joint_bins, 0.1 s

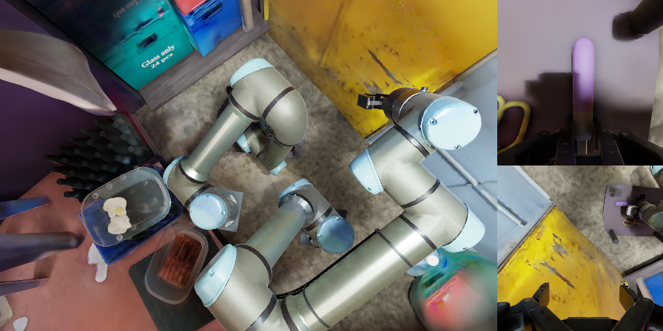R joints 52 -127 115 -102 -72 -40, 384 -232 705, 48 2 -88, -10 99 -4, 87. L joints 52 -29 132 -193 -90 -134, 385 71 42, 0 0 -100, -99 -11 1, 25. Camera 86 10 1391, 10 10 -99, 17 -98 -9

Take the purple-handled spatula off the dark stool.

130 129 129 127 128 127 254 128 128 128 128 128 128 1
